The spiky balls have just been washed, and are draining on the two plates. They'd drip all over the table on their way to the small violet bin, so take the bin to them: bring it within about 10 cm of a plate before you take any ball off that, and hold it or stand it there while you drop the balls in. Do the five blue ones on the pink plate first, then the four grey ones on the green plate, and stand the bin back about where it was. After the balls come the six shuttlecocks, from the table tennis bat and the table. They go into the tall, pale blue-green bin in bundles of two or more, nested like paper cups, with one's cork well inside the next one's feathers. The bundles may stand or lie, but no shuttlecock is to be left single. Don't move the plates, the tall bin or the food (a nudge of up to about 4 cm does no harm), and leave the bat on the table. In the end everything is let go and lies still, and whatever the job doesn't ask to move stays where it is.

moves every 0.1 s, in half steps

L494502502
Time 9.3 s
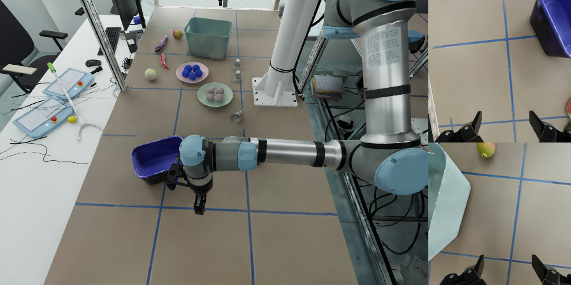C554 R514691719504600500491501600088 L492691323505600496514503599087

L480506511500494500500
L457510524500488502500
L429518541498480504500
L404524560498472504500
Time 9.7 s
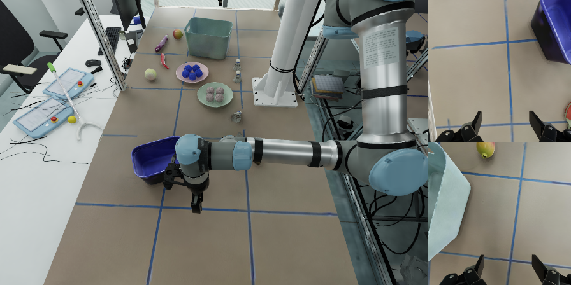C554 R514691719504600500491501600088 L488692325505600496510503599087

L385532578498466506500
L370538599500460506500
L360542615500456506500
L357546631502454506500
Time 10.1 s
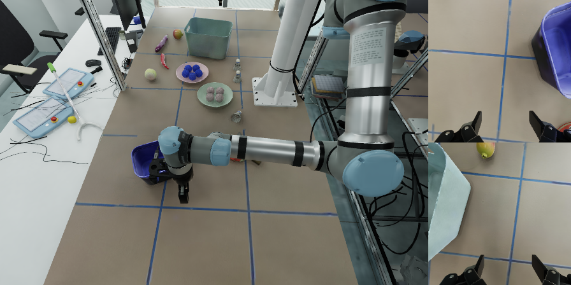C554 R514691719504600500491501600088 L473697336503600496494504600087

L359548641504454506500
L369546647504454506500
L381544645504458506500
L399540634504462504500
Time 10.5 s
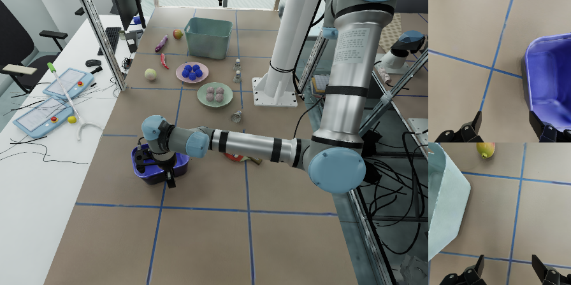C554 R514691719504600500491501600088 L457702353501600498475502597087

L418534617504468502500
L441524588504476502500
L462516559502484502500
L479510537502492500500
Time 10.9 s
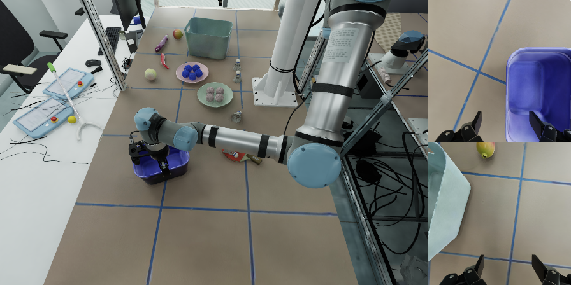C554 R514691719504600500491501600088 L449705364500600500464501593087

L489504520
L494502510
L496500506
hold
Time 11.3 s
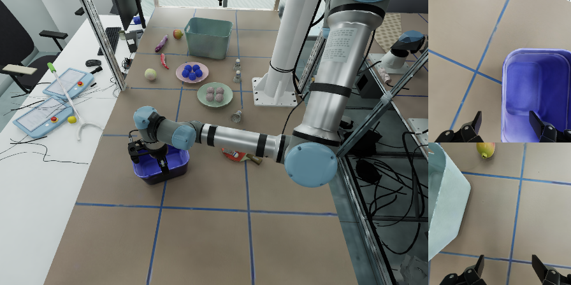C554 R514691719504600500491501600088 L448706366500600500463500593087

hold
hold
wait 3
L500512498500500500468
L498524498500500500468
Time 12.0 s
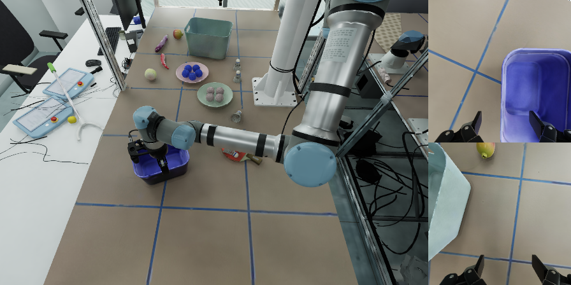C554 R514691719504600500491501600088 L448706366501600500463500593087

L496536496500500502468
L494542496
L492546496500500502481
L492548496
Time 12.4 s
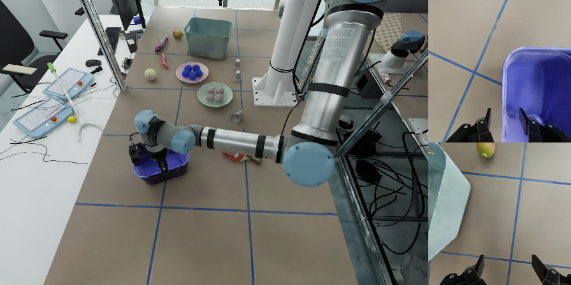C554 R514691719504600500491501600088 L447711365500600500463500593055

L492548496
L492546496
L494534496500502500460
L496524498500502500460
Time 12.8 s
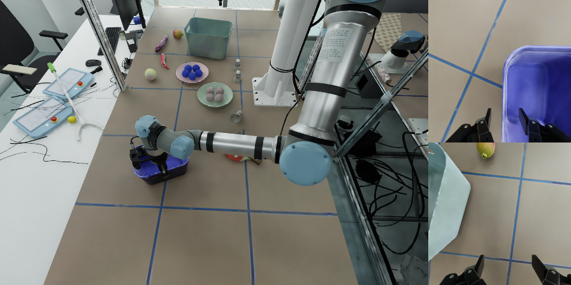C554 R514691719504600500491501600088 L446716365500600500463500593055

L498514498500502500460
L498506500
L500502500500500500460
L500500500500500500472
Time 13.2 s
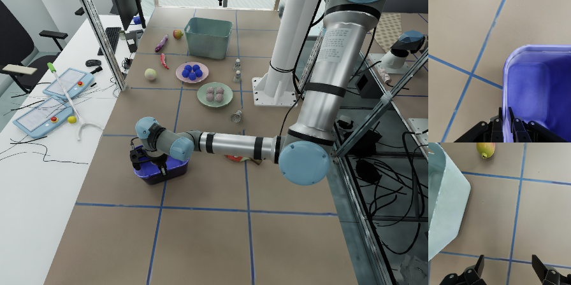C554 R514691719504600500491501600088 L446717365500600500464500593015

L500500500500500500485
L500500500500500500485
L500500500500500500493
L500500500500500500493
L500500500500500500493
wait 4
L500470500504500502493
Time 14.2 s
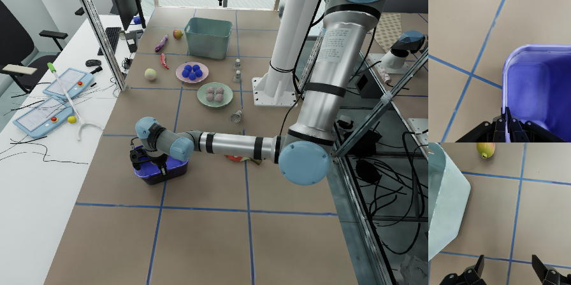C554 R514691719504600500491501600088 L446717365500600500464500593006

L500440500510500506493
L497406526514500505493
L496384546514498505495
L495386572510498504495
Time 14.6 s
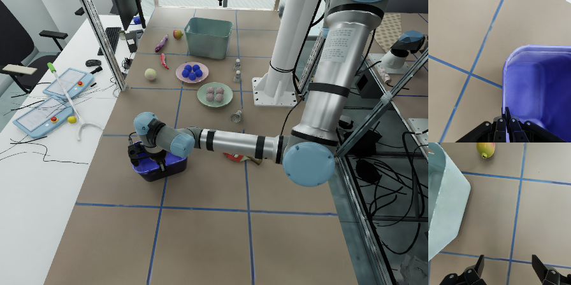C554 R514691719504600500491501600088 L446708368498600505464495593004

L493396586506498504495
L495424570
L496450550
L497470528
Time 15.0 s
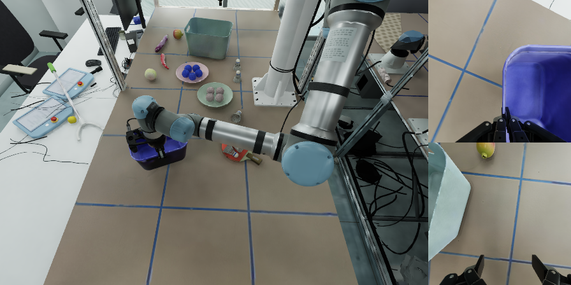C554 R514691719504600500491501600088 L445699376497600507464493593004

L499484514
L498490506
L498494502
L498496500
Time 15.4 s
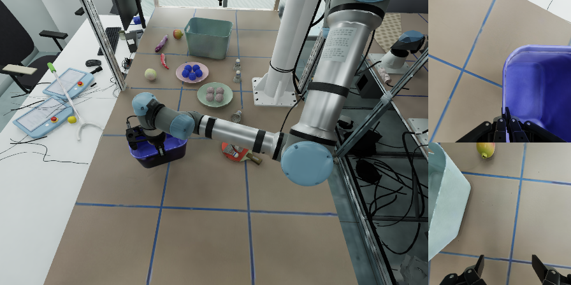C554 R514691719504600500491501600088 L445698378497600507463493593004

hold
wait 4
L493504516500504498495
L472512559500512498495
L443524628498524498495
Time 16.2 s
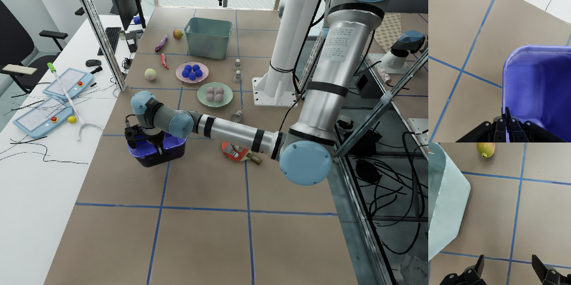C554 R514691719504600500491501600088 L443697380497600507465492593004

L418538713496538498495
L429532691496532498495
L422538759496542498495
L446530702498532498495
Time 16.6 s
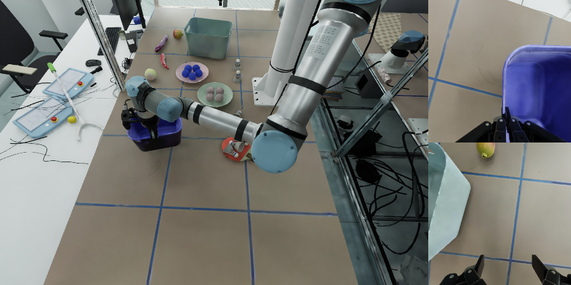C554 R514691719504600500491501600088 L434701404499600506478494597004

L446536774498542498495
L464528716500532500495
L471530791500542500495
L483522729500532500495
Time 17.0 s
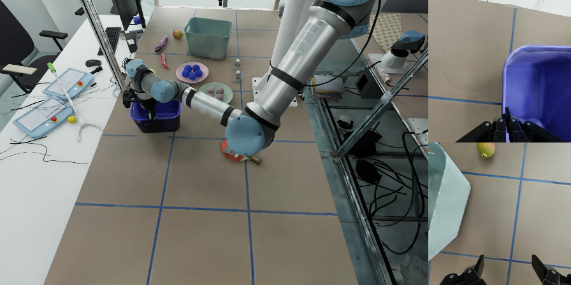C554 R514691719504600500491501600088 L428704433500600506494494600004

L497522796500540500495
L505516730500530500495
L521512781502536500495
L520508715502528500495
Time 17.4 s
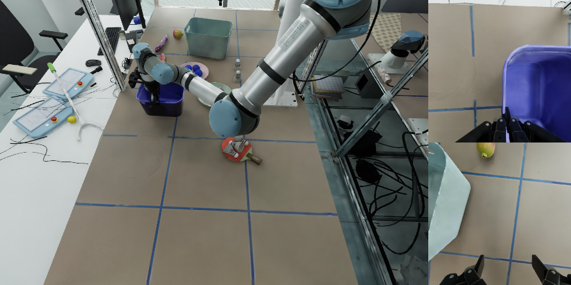C554 R514691719504600500491501600088 L428706464500600506508494599004

L535504747502532498495
L543500743502532498495
L544498712502528498495
L536498655502520500495
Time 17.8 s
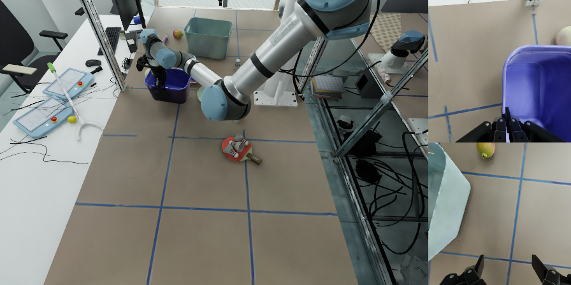C554 R514691719504600500491501600088 L432706492502600507520493598004

L526498597502512500495
L516500551500506500495
L509502526
L507504514
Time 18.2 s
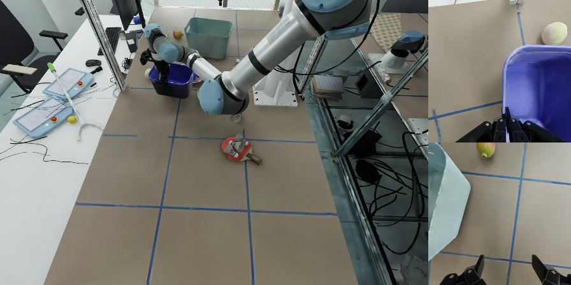C554 R514691719504600500491501600088 L434706500502600507524492597004

L504504508
L504504504
hold
hold
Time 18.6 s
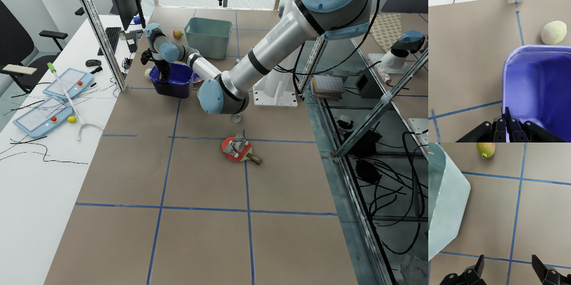C554 R514691719504600500491501600088 L434706501502600507524493597004

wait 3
L498512498
L498524498
L498534498
L500544498
L500548498
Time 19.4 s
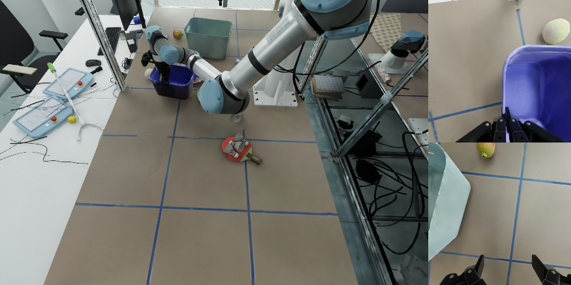C554 R514691719504600500491501600088 L434709501502600507524493597004

L500550498
L500550498
L500538498
L500528498
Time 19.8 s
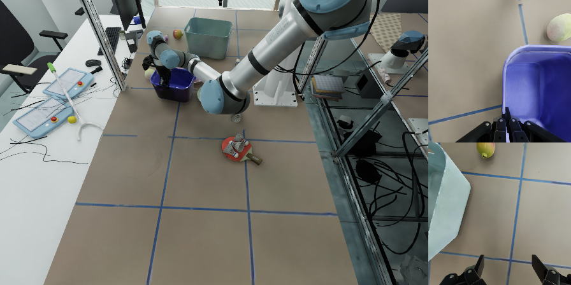C554 R514691719504600500491501600088 L434715501502600507524493597004

L500518498500500500540
L500512498500500500540
L500508498500500500540
L500506498500500500540
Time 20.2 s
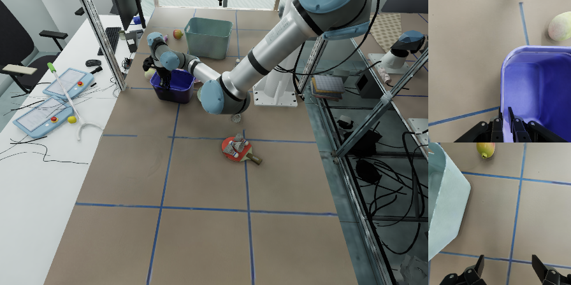C554 R514691719504600500491501600088 L434716501502600507524493597022

L500482496500500500540
L500456496500500500540
L500432494500500500526
L498412492500500500526
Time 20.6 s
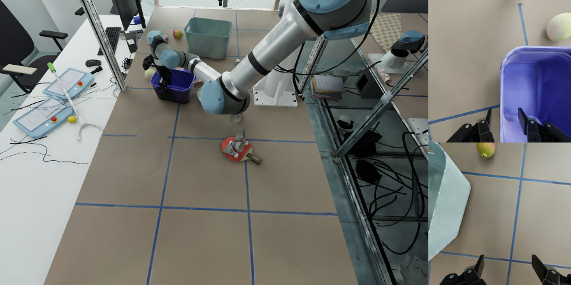C554 R514691719504600500491501600088 L435713501502600507524493597059

L496426492500500500517
L498446494
L498466496
L498480498
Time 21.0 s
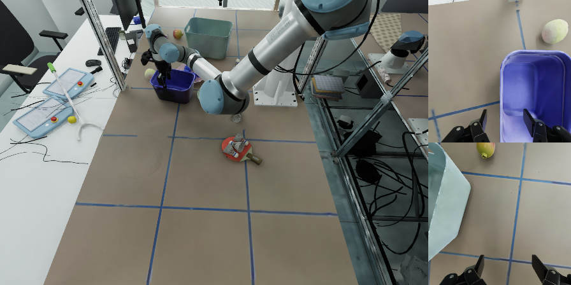C554 R514691719504600500491501600088 L435707501502600507525493597069

L498488498
L496490498
L496492498
L498496500
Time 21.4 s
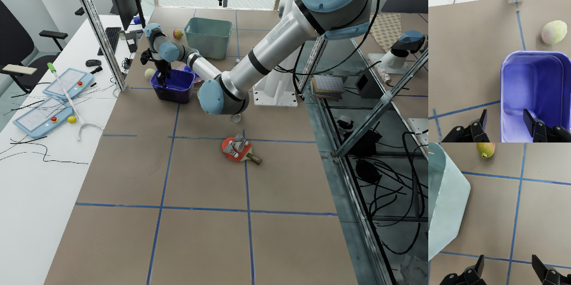C554 R514691719504600500491501600088 L434705500502600507524493597069

L498498500
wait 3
L502498490
L504490454
L510478402
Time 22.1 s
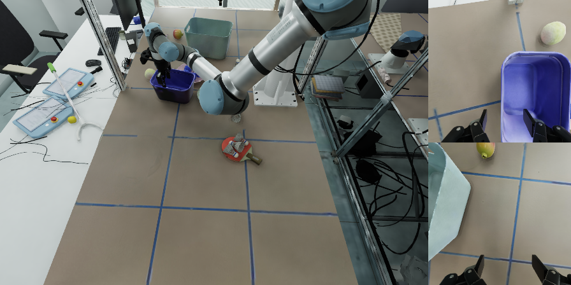C554 R514691719504600500491501600088 L434704499502600507525492597069

L524464337
L542446280
L566428239
L558438288
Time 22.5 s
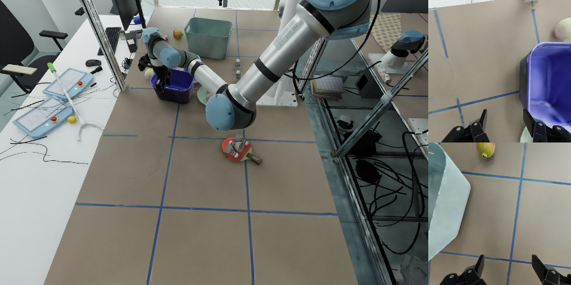C554 R514691719504600500491501600088 L438698476502600507525492597069

L582426275
L603414268
L589430317
L609418310
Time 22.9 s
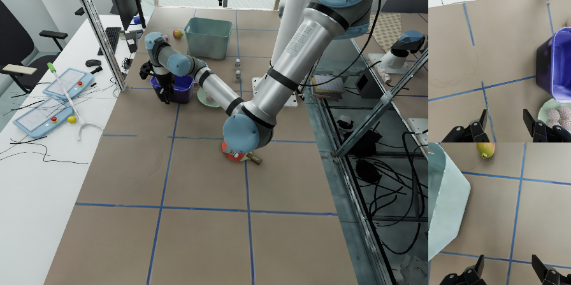C554 R514691719504600500491501600088 L448689450502600507525492597069

L623414317
L633410323
L630416343
L608432382
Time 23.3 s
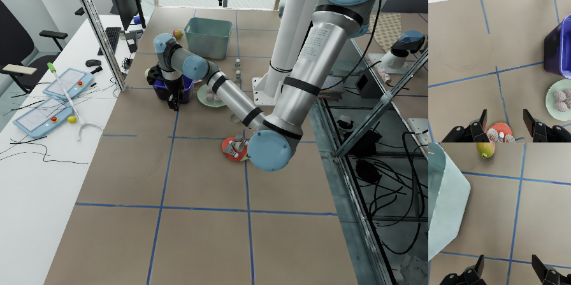C554 R514691719504600500491501600088 L462679429502600507525492597069

L575454423
L546474454
L525488475
L514496487
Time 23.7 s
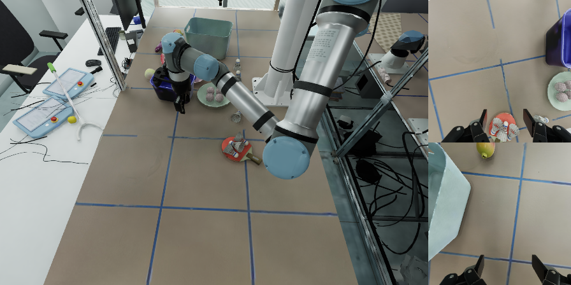C554 R514691719504600500491501600088 L469674422502600507525492597069

L508498494
L504500496
hold
hold
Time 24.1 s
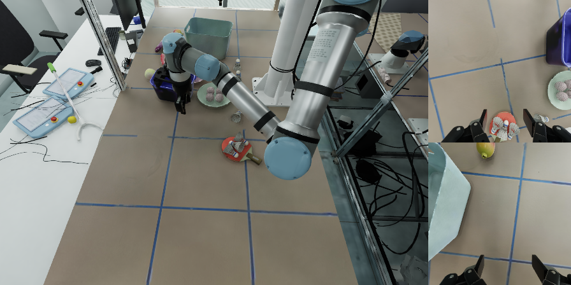C554 R514691719504600500491501600088 L470674422502600507524493597069

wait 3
R488498488
R456494454
R412486399504500500500
R369478329
R339470252506498500500
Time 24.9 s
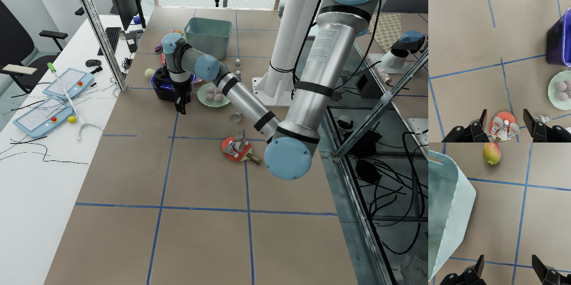C554 R504690709504600501491500600088 L470674421502600507524493597069

R368474285
R370468233
R412476295
R416468241
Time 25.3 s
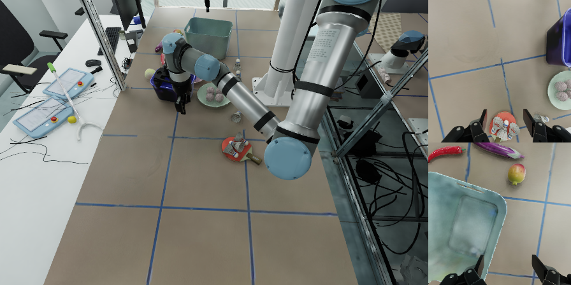C554 R489687680504600503491498600088 L470674422502600507524493597069

R442476300
R448466244
R466472301
R477464257496500500500
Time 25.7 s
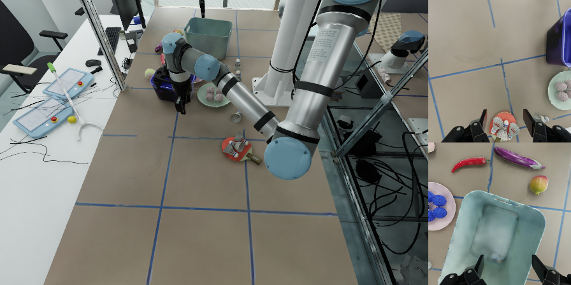C554 R482683653504600503491498600088 L470674422502600507524493597069

R492456240
R498464290
R508462300496502500500
R512470343
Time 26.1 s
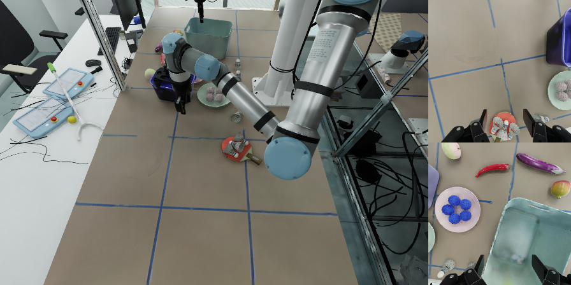C554 R481679626504600501491499600088 L470674422502600507524493597069

R512478391
R509486432
R507492462
R503494480
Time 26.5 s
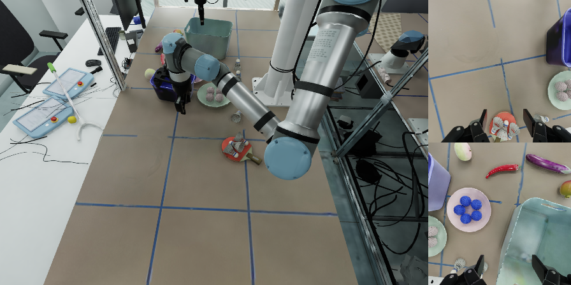C554 R482677616504600500492500600088 L470674422502600507524493597069

R502496490
R500498496
hold
hold
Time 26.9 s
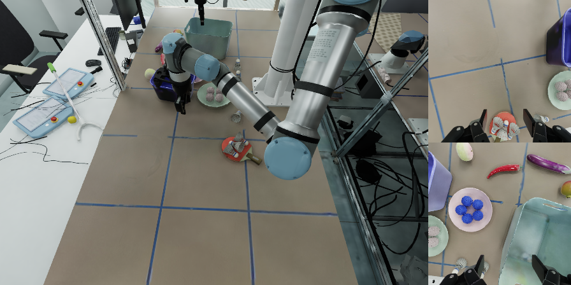C554 R482677615504600500492500600088 L470674422502600507524493597069

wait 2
R492510492
R471540463
R443582416502500502500
R417630361
R405672311502498504500
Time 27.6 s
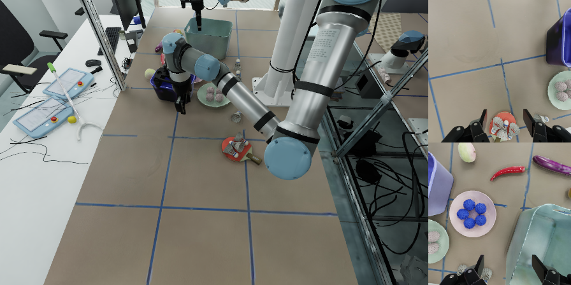C554 R476685606504600501491499600088 L470674422502600507524493597069

R424646339
R433664312
R448674296500500504500
R464638335
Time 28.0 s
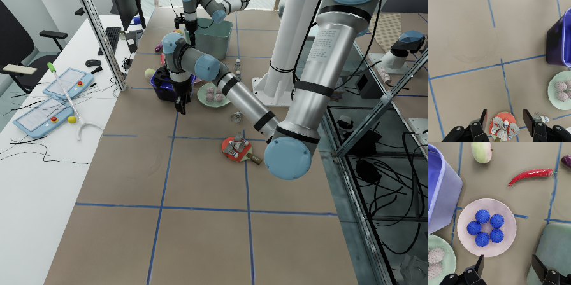C554 R467705584502600501491499600088 L470674422502600507524493597069

R477642325498502504500
R490630338
R497610362
R500578400
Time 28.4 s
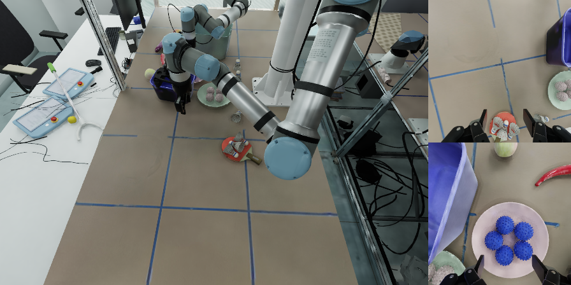C554 R465720565501600501491499600088 L470674422502600507524493597069

R502548438
R503526466
R501514484
R502506494
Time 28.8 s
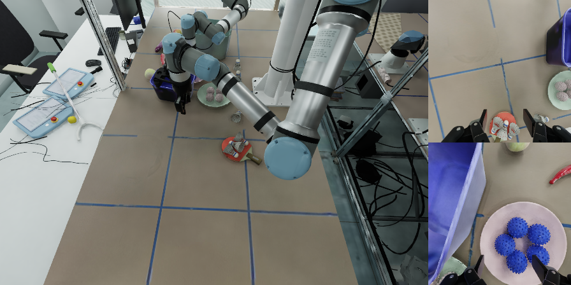C554 R465725559501600501491500600088 L470674422502600507524493597069

hold
R500498504
R500496506
R500496506
R500496506
R500496506
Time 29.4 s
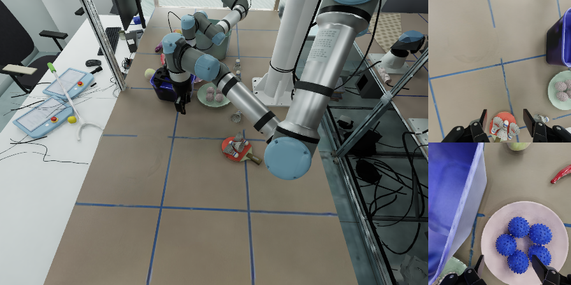C554 R466725558501600501491500600088 L470674422502600507524493597069

R498498506
R498498504
hold
hold
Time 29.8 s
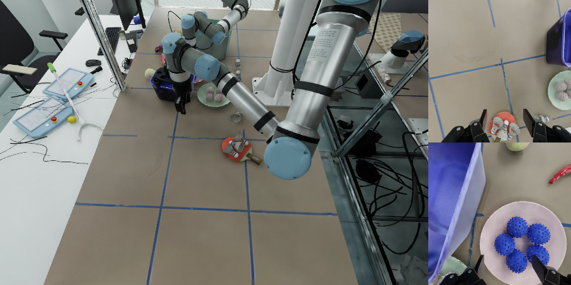C554 R465725559501600501491499600088 L470674422502600507524493597069

hold
hold
R500514498500500502482
R498526496500500502482
R498536496500500502482
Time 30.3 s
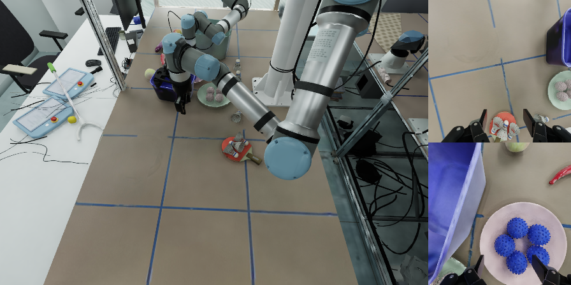C554 R465725559500600500491500600083 L470674422502600507524493597069

R502548498
R502550498500500500493
R502552498
R502552498
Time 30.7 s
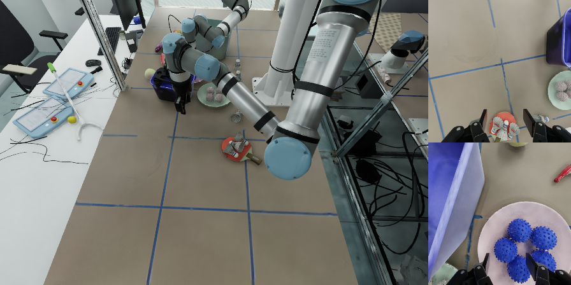C554 R465731559500600500492500600070 L470674422502600507524493597069

R502554498
R504554498
R504552496
R504538496
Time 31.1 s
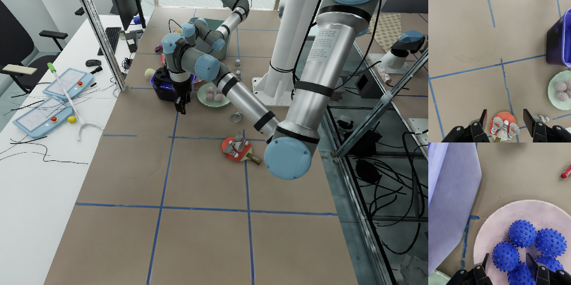C554 R465737559500600501492499600071 L470674422502600507524493597069

R502526496
R502516494500500500460
R502508494500500500460
R502504494500500500460
